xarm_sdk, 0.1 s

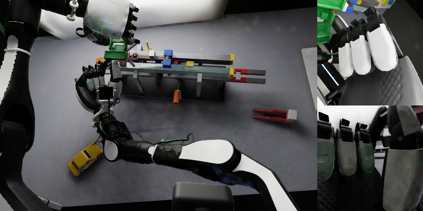R 456 247 190, 84 -53 -13, -50 -84 20, 6, tips 48 88 66, 49 57 70, 23 76 8, 36 74 -7, 49 74 -22. L 486 219 248, -36 -1 -93, -2 -100 1, 40, tips 26 -111 65, 26 -45 68, 13 -81 2, 28 -79 -10, 44 -78 -23. Camera 142 22 852, 28 12 -95, 7 -99 -11
right.set_servo_cartesian([455.6, 246.9, 189.5, 122.8, -76.5, 25.5])
right.set_gripper_position(54)
right.move_thumb(48.1, 88.0, 65.5)
right.move_index(49.2, 57.2, 69.9)
right.move_middle(23.2, 75.7, 8.3)
right.move_ring(35.7, 74.4, -7.2)
right.move_little(48.9, 74.5, -22.2)
left.set_servo_cartesian([486.1, 218.9, 247.8, 179.1, 20.8, -1.6])
left.set_gripper_position(353)
left.move_thumb(26.3, -111.4, 64.8)
left.move_index(26.2, -45.5, 68.0)
left.move_middle(12.8, -80.7, 2.5)
left.move_ring(28.3, -79.3, -10.3)
left.move_little(44.1, -78.0, -23.0)

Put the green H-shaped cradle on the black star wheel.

right.set_servo_cartesian([455.8, 246.8, 189.5, 122.7, -76.5, 25.7])
right.set_gripper_position(0)
right.move_thumb(48.1, 88.1, 65.6)
left.set_servo_cartesian([485.9, 220.5, 240.6, 179.7, 20.7, -1.0])
left.set_gripper_position(0)
left.move_ring(28.4, -79.3, -10.2)
